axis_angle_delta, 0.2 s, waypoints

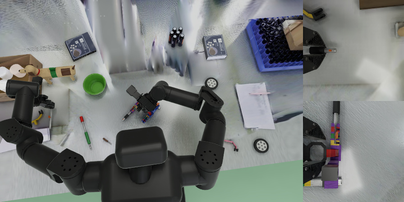R 378 16 52, 18 19 -96, 72 -69 0, 44. L 397 592 55, 2 0 -100, 3 -100 0, 17. Camera 43 -41 1224, 30 -1 -96, -4 -100 -1

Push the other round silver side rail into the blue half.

right position: 0.1 0.0 0.0; rotation: 0.54 -0.16 0.83 0.6; gripper: 5.6
left position: -0.2 -0.7 1.0; rotation: 0.01 -0.10 -0.99 4.3; gripper: 0.0
